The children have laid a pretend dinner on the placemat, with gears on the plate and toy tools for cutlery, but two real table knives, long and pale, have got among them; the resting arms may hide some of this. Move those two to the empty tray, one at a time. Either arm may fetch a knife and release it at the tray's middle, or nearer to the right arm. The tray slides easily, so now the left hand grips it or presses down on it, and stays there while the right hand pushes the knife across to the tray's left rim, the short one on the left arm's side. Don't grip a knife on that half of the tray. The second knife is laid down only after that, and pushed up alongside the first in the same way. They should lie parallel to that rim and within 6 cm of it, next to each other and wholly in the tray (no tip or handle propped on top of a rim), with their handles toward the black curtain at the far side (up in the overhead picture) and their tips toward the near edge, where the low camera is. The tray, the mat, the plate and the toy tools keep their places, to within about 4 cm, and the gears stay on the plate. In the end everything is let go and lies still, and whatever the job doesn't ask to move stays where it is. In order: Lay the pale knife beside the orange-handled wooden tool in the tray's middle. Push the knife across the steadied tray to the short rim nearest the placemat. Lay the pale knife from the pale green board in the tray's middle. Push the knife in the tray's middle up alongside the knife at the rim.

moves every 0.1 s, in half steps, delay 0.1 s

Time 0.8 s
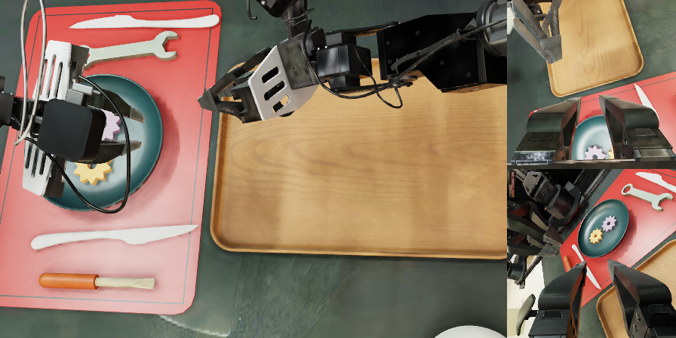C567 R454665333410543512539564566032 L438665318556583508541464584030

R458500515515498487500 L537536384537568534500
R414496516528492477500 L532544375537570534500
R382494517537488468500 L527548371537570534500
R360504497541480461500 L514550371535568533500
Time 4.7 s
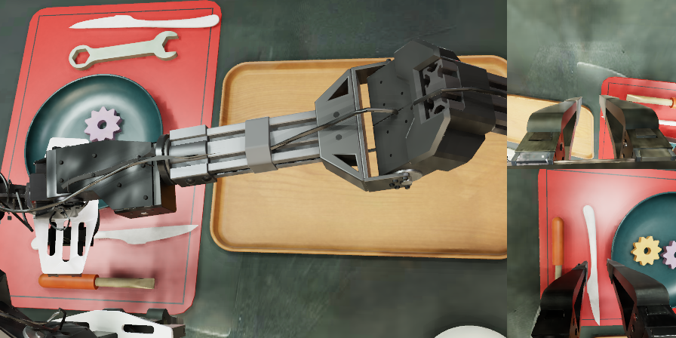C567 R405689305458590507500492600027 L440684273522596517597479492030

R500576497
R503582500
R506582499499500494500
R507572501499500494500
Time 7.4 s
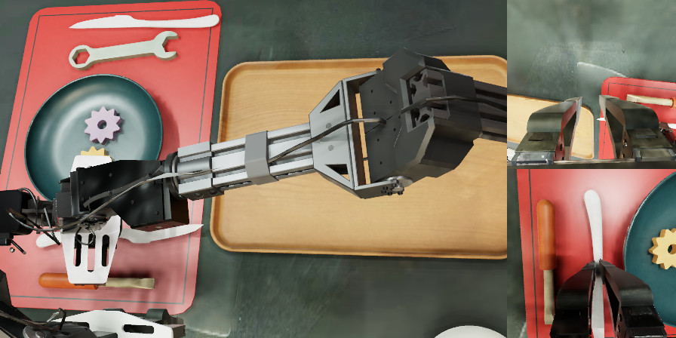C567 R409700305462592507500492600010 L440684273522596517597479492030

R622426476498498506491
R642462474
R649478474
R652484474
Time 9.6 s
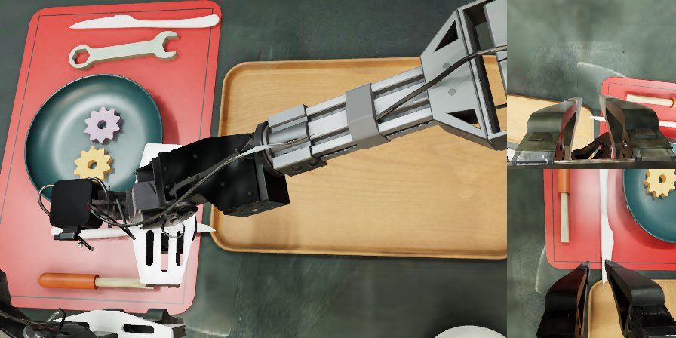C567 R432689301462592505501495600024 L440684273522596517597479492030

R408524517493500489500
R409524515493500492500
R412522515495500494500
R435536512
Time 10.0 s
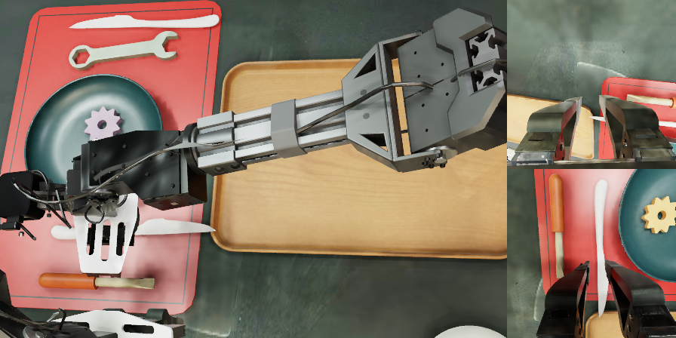C567 R417692304468595502501499600024 L440684273522596517597479492030

R457550507
R478554503
R487550500
R492540501
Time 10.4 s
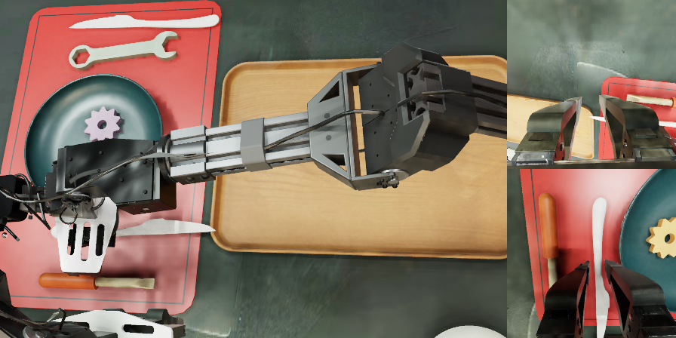C567 R410700305469595501502499600024 L440684273522596517597479492030

R496538502
R500528500
R500520500
R500516500
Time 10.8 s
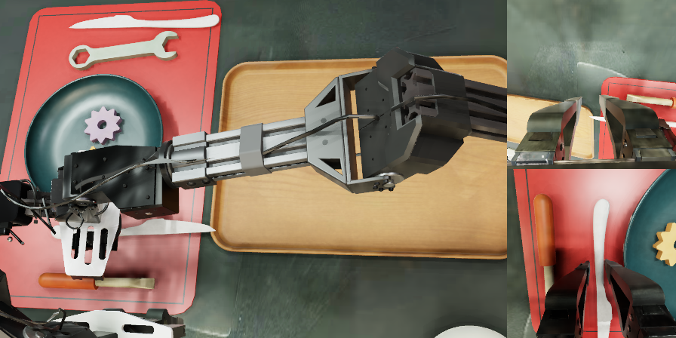C567 R409703305468595501502499600024 L440684273522596517597479492030

R500514503
R500512503
R500512500
R500508500
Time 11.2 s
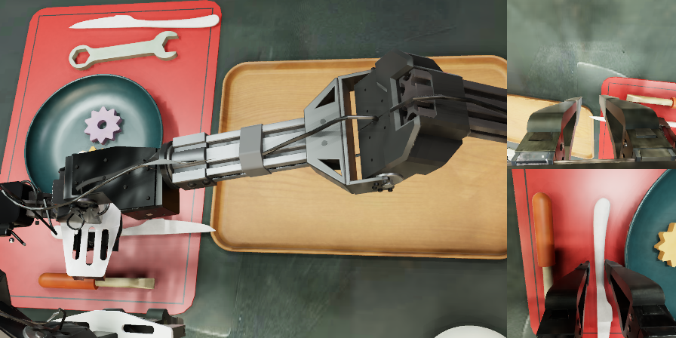C567 R409705305468595501501500600024 L440684273522596517597479492030

R499504502
hold
hold
hold
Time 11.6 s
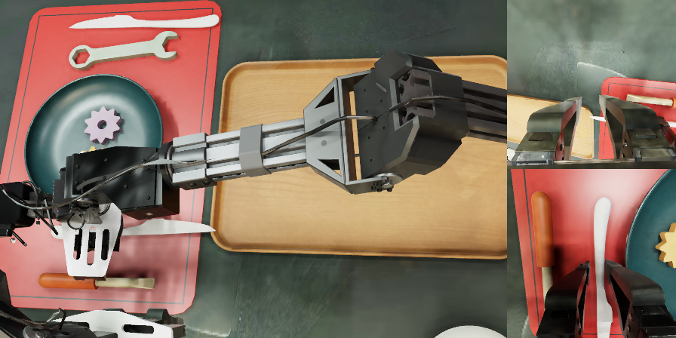C567 R409705305469595501501500600024 L440684273522596517597479492030

R500502500500500500475
R502504501500500500475
R502502501500500500488
R502502501500502500490
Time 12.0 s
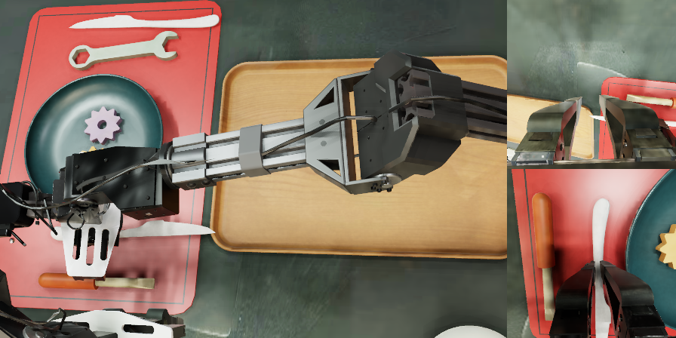C567 R409705305468595500501500600011 L440684273522596517597479492030

R502502501500502500490
R502502501501500498490
R504478501
R504452501
R524414496
R542378492
R582386483499500507490
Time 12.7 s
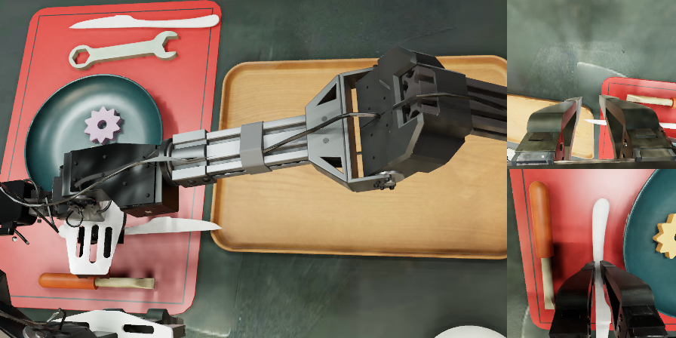C567 R413701305472596501501499600011 L440684273522596517597479492030

R615416473498500509490
R637450465499500507490
R643466460499498507490
R646474456499498507490
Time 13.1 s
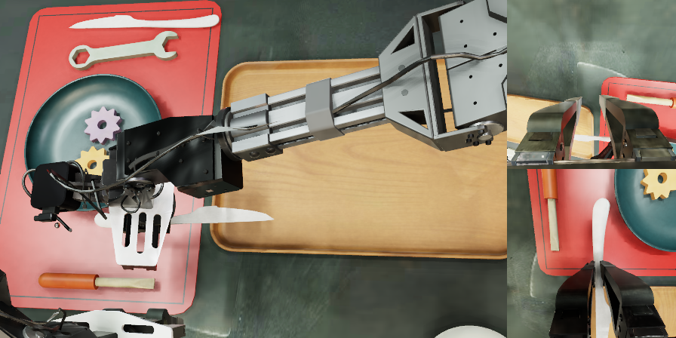C567 R433691304471596501502499600011 L440684273522596517597479492030

R645478461501498506490
R646482462
R648486463
R648490466
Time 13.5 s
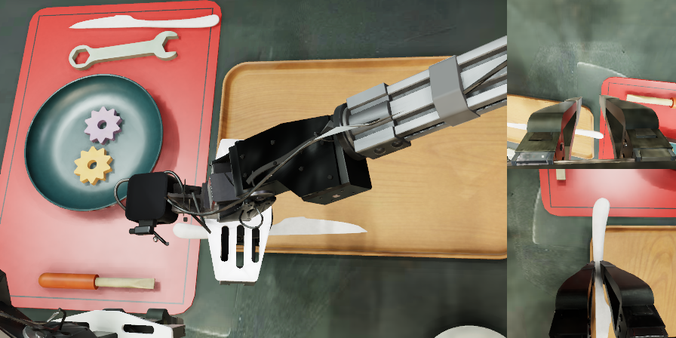C567 R460689299470595501502499600011 L440684273522596517597479492030

R649494469
R638498496500512503490 L501504521
R627502523500530503490 L505508542
R593508560500564503490 L510514581
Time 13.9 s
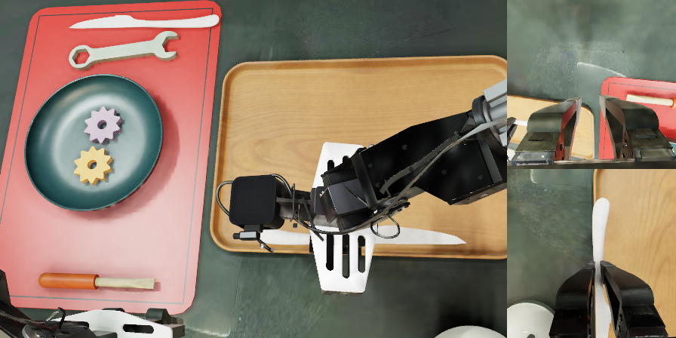C567 R485688297468595503509500600011 L440685273522596517597479491030

R564512580503588502490 L515520614
R538514598504602501490 L517522625
R524514605507604501490 L513522619500494500500
R519514606507602498490 L510524607
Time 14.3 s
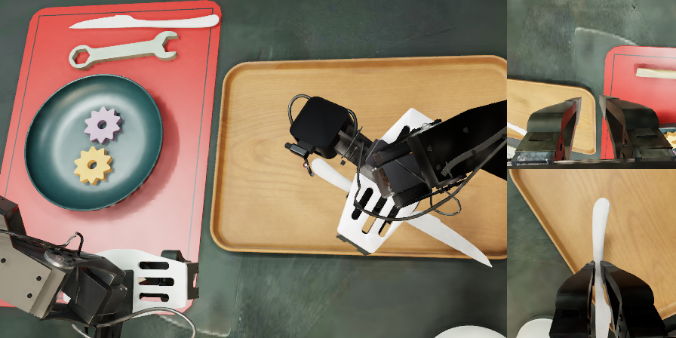C567 R495689310472594519561503579011 L443687291523596517597479491030

R517516602505600497490 L509528596
R510516594507592498490 L510538581
R508520585507584498490 L509550570
R505530565505572497490 L507558549
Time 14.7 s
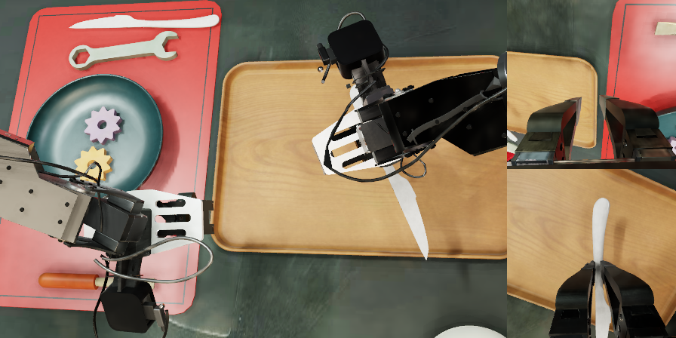C567 R499692328488594533596502528011 L446691306524596517597477492030

R503538551505564497490 L504568536
R503546532502540497490 L502568524
R500552520502518497490 L500564520501500506500
R497546510 L498556516501500506500
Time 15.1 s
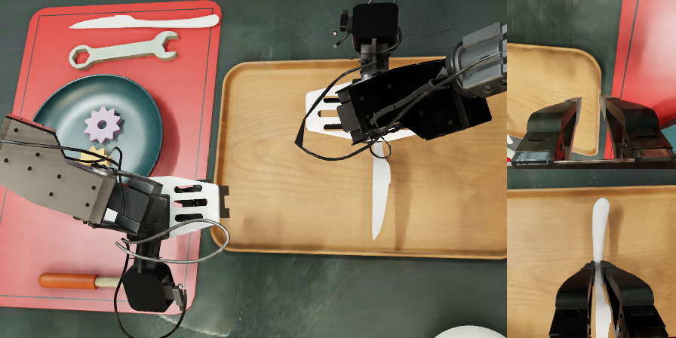C567 R500698336501593536600501494011 L448698311525595517597476492030

R499540504 L496548515501500506500
R505526504 L493536512501498506500
R508516503 L491528511501498506500
R509510502 L490522510502498507500
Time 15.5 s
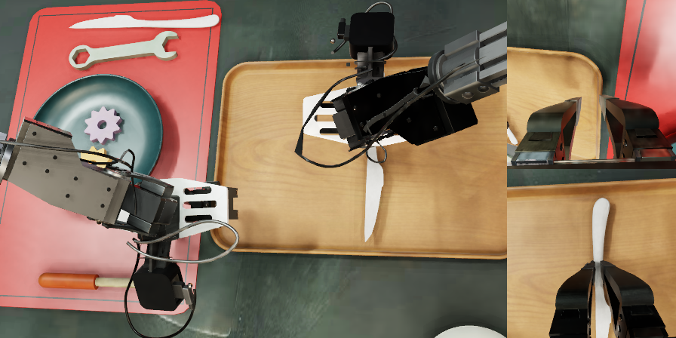C567 R498703337500593536600502493011 L449702311525596516597476492030

R509508502 L489520511502498507500
R512508501 L490520510
R507506501 L493518509
R504504501 L494514508
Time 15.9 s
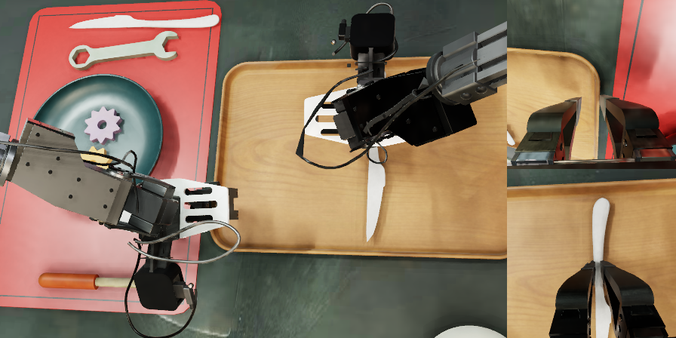C567 R499704337501593536600501492011 L449704312523596517597478492030

L495510506
L496506502
L496502502
L496502502
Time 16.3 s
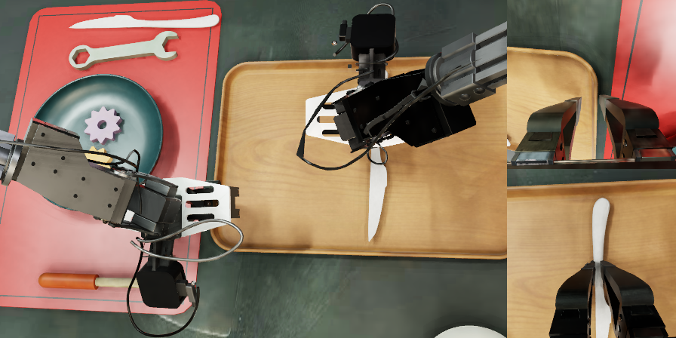C567 R499704337502593536600500492011 L448705313522596517597479493030

hold
hold
hold
R498496499500498500540 L501500498498500499470
R500494497500498500540 L501500498498500499470
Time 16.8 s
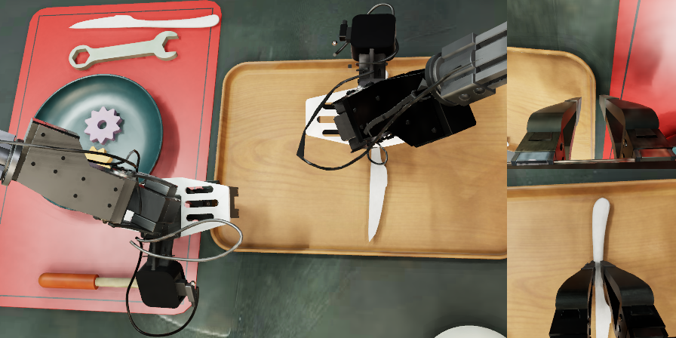C567 R499704337502593536600500492015 L448705313522596517598479493023

R500486497490490500540 L503500500501500498485
R497476498480482502521
R500468500469450501507
R502468501462422500500
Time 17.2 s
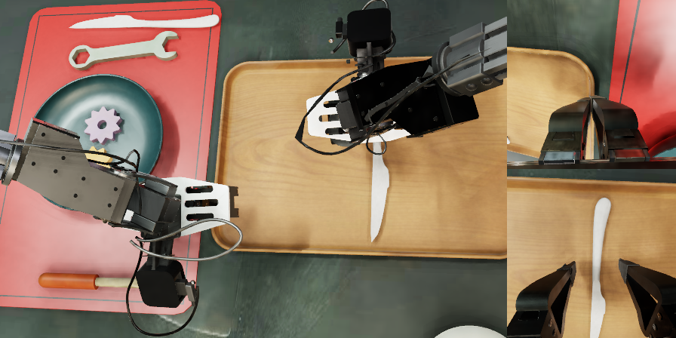C567 R500702336501596529600497505059 L448705313522596517598479493005

R509476502461410495500
R514482501462410490500
R514488501475414493500
R509492502487418500500
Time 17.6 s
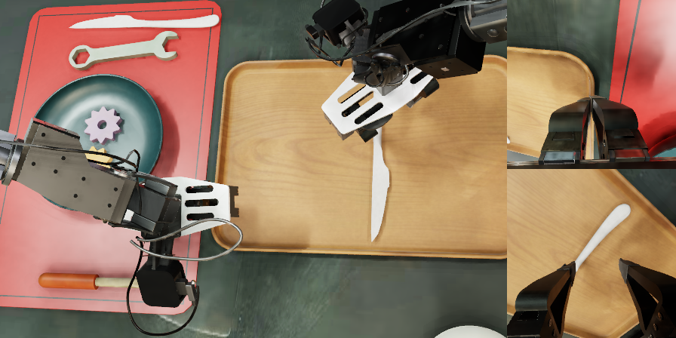C567 R504700337499600507579496561060 L448705313522596518598479493005

R505496504496424505500
R508500503498428506500
R508504503498436506500
R505504504499444504500
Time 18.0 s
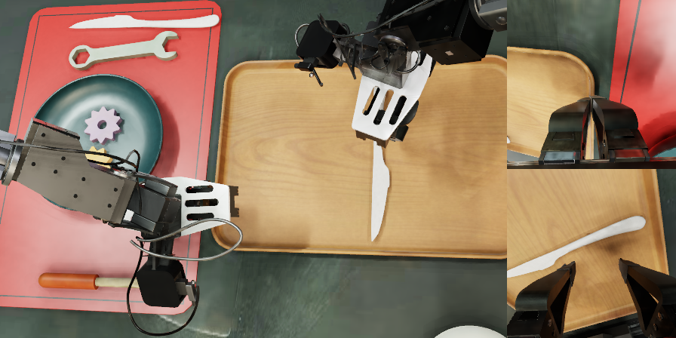C567 R507700337498600502539498592060 L448705313522596518598479493005

R502508504499458504500
R502510504499468504500
R499518502499484504500
R497522500
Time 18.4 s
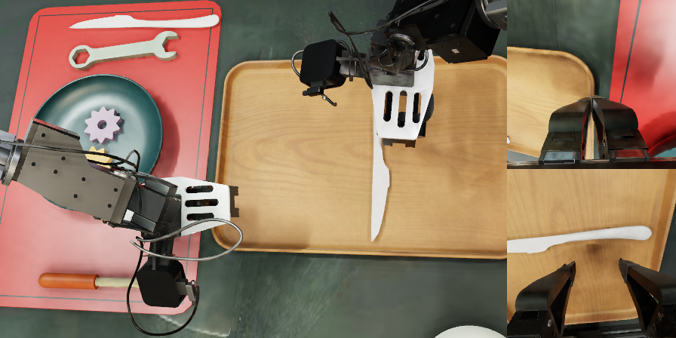C567 R508702338497600502513499599060 L448705313522596518598479493005

R496516499
R494508501
R496504499
R497502500
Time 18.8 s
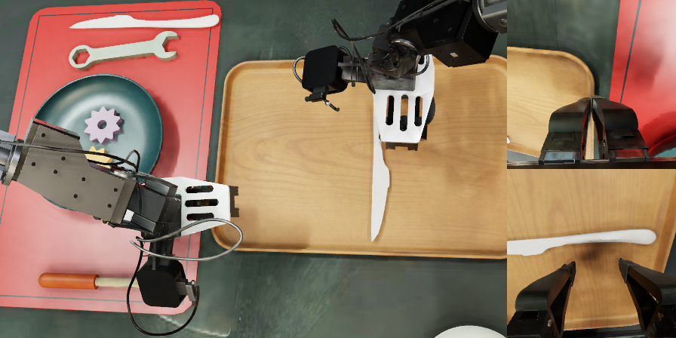C567 R508704338497600502512499599060 L448705313522596518598479493005

hold
R494500501
hold
hold
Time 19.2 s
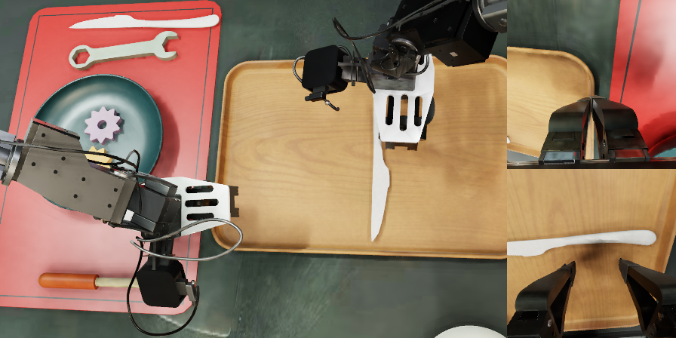C567 R508704338496600501512499599060 L448705313522596518598479493005

hold
hold
R489500501
R476500502
R456498504502500504500
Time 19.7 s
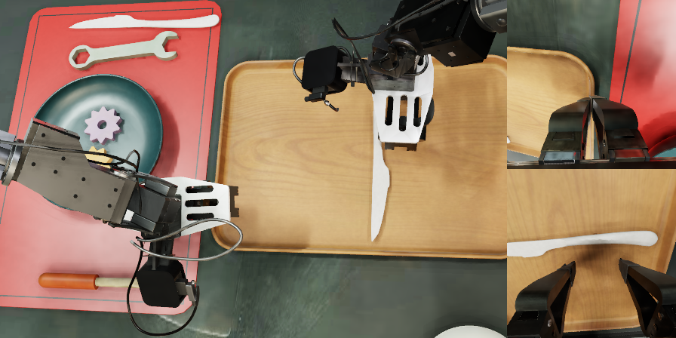C567 R507705338496600501512499599060 L448705313522596518598479493005

R445494503502500507500
R432494503502500507500
R423492501501500508500
R418492502501498508500
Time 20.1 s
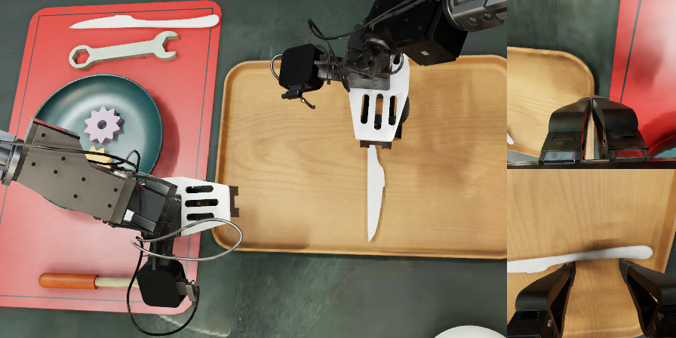C567 R499705339494600502513499599060 L448705313522596518598479493005

R419492500501498508500
R416492500502500507500
R417492499502500507500
R417490499501498508500
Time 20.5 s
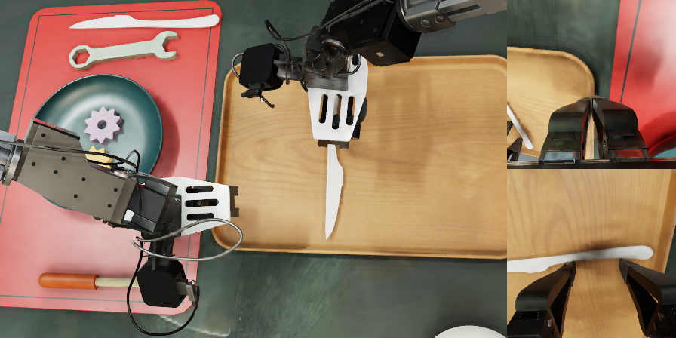C567 R487705340491600502514499599060 L448705313522596518598479493005

R416488500501498508500
R416488500501500508500
R414488499501500508500
R417486499503498510500
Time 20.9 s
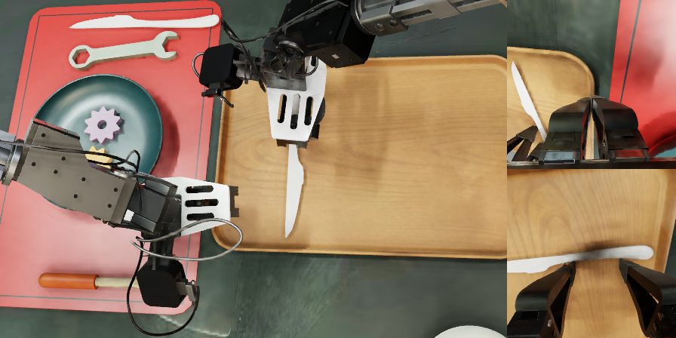C567 R474705341488599502513500599060 L448705313522596518598479493005

R418484497503498510500
R427484496501498508500
R434486497502500507500
R445484495502500507500
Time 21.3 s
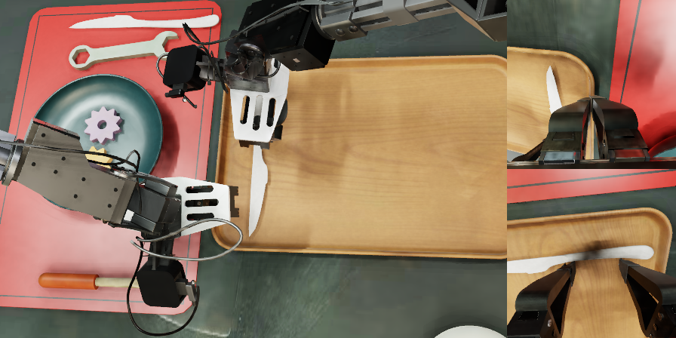C567 R463705342485599502513500599060 L448705313522596518598479493005

R454484494502498507500
R468484493501498506500
R478484493
R485484493
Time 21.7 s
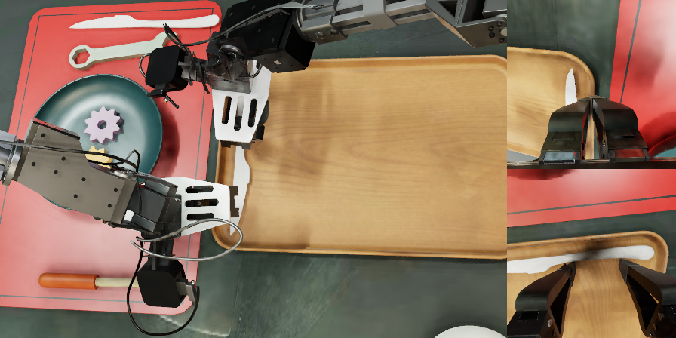C567 R458705342484599502513500599060 L448705313522596518598479493005

R485484493
R485484493
R485484493
R488486493
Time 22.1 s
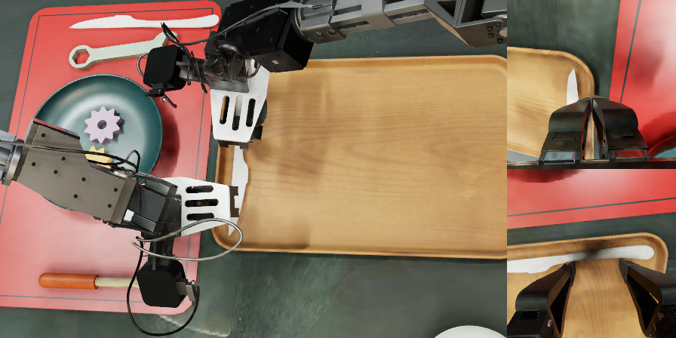C567 R457705342484599502513500599060 L448705313522596518598479493005

R492490494
R494490498
R496492502
R498492503
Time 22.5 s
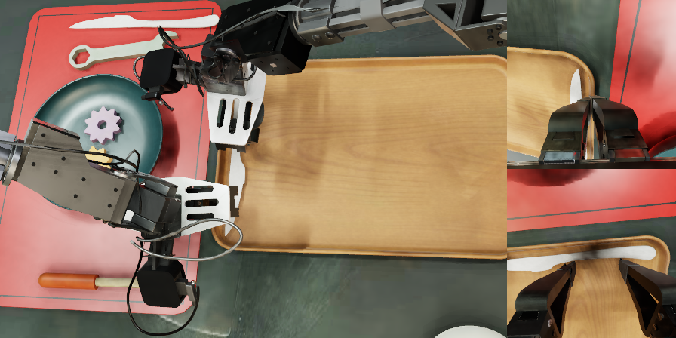C567 R456704341483599502513500599060 L448705313522596518598479493005

R499494502
R499494502
R499494502
R499496502
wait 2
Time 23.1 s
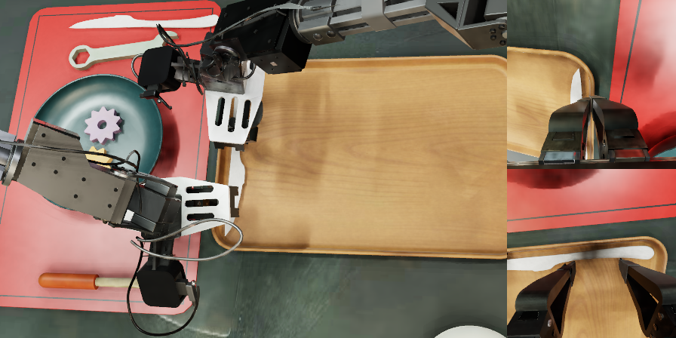C567 R456703341483598503513500599060 L448705313522596518598479493005

hold
R506476502500500500473
R512454501500500500473
R494434533502500501484
R478426567500498503500
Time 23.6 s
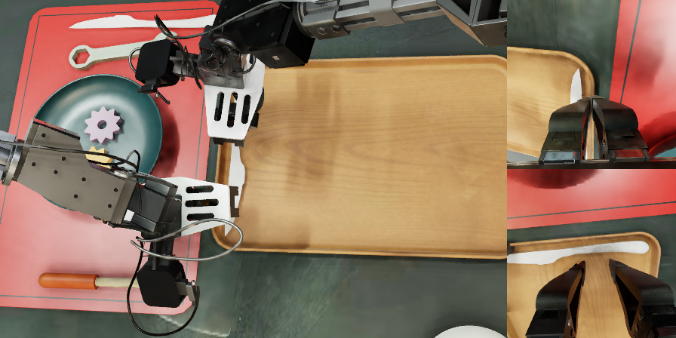C567 R456698341482598503512500599034 L448705313522596518598479493005

R456454605
R439482627500500503500
R433512631
R433518625497500500500
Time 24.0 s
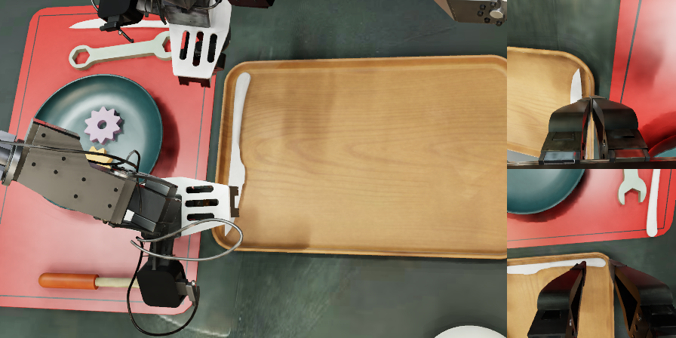C567 R446688358478598504511498599033 L448705313522596518598479493005

R441518608
R450518593497500500500
R464516569
R476516550
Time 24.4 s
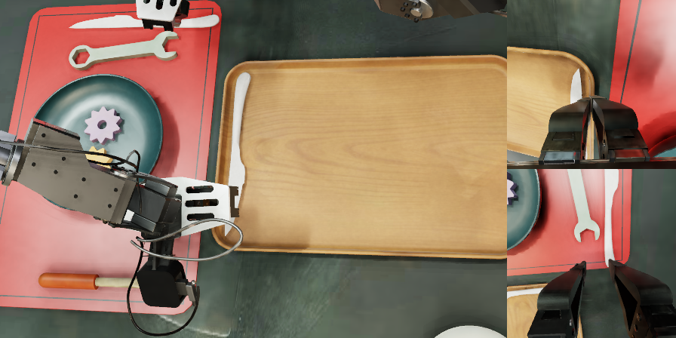C567 R435689376477597504511499599033 L448705313522596518598479493005

R489512527
R499514514
R502512507
R505512506
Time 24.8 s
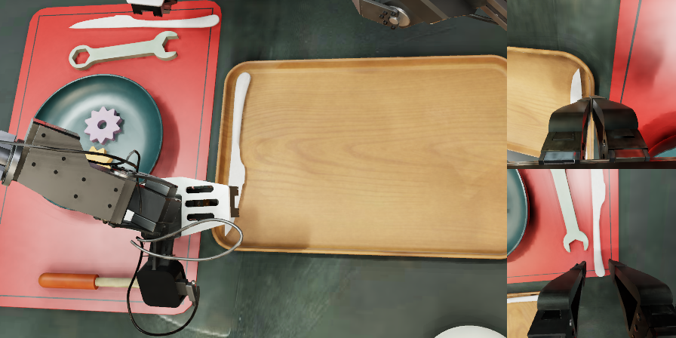C567 R432689381477597504511499599033 L448705313522596518598479493005

R505514506
R505514506
R505512504
R505506504
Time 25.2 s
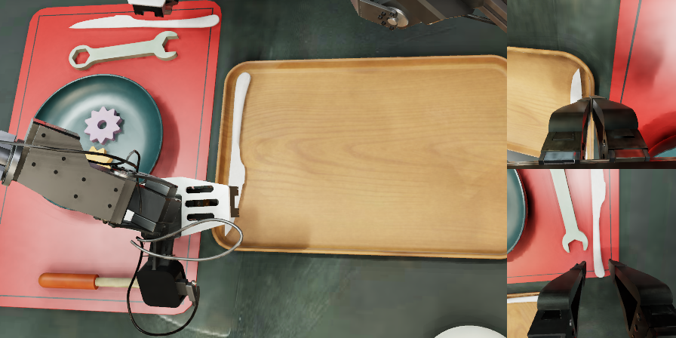C567 R433690381477597503511500599033 L448705313522596518598479493005

hold
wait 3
R504520501502500501492
R506538502502500501492
R504544501502500501495
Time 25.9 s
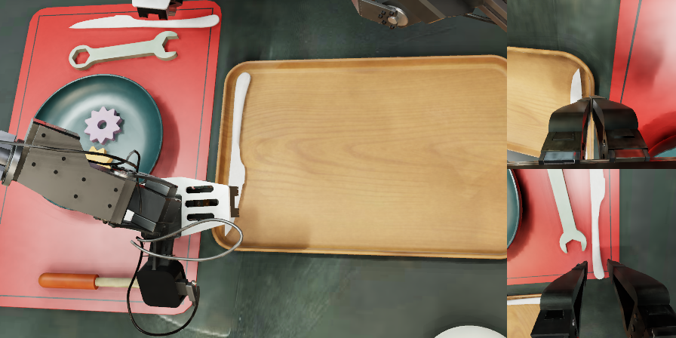C567 R433694381478598503511500599028 L448705313522596518598479493005

R503538502
R502536501
R500534500
R500530500
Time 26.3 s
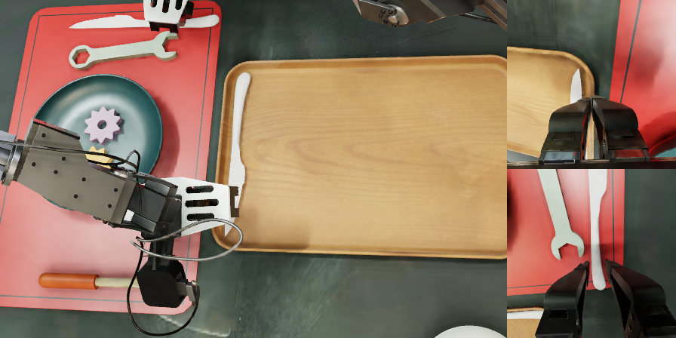C567 R433701382477597504511499599025 L448705313522596518598479493005

R501530498
R501520498
R503512500
R503506500
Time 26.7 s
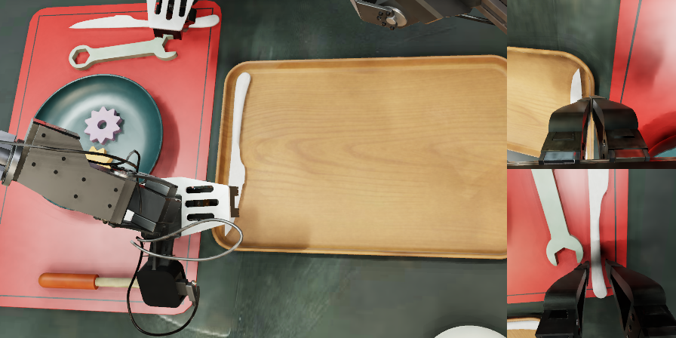C567 R433705382477597504511499599025 L448705313522596518598479493005

R502504497
R502504497
R501504498
R501504498
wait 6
R501502498500498500475
R501502498500500500475
R503502502501500498486
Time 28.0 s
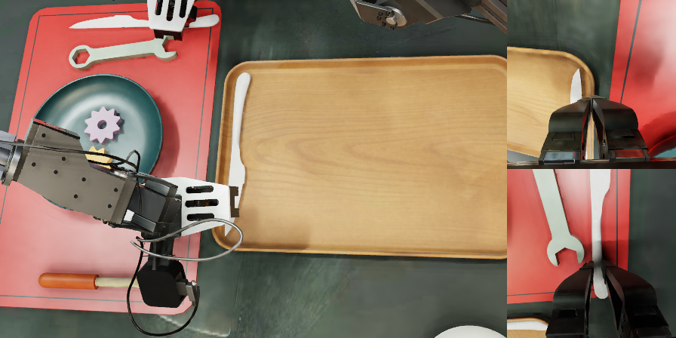C567 R433705381477597503511499599014 L448705313522596518598479493005

R502502501501500498486
R502502501501500498486
R502494501
R502488501
R502478501
R500472500
R496472502
